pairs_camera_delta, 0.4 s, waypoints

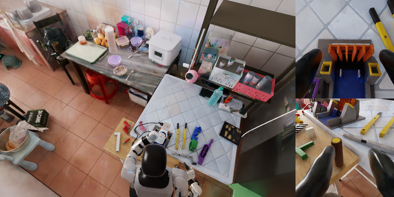R 234 468 1070, -39 -64 66, 92 -29 26, 44. L 125 238 1143, 29 -9 95, 88 41 -23, 82. Camera 1199, 2 -57 -82

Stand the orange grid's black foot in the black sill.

R: position x=-2 y=+24 z=-5 rotation rx=-2.7 ry=+0.8 rz=-2.7 grip=-2 | L: position x=+0 y=+0 z=+0 rotation rx=+0.0 ry=+0.0 rz=+0.1 grip=+1
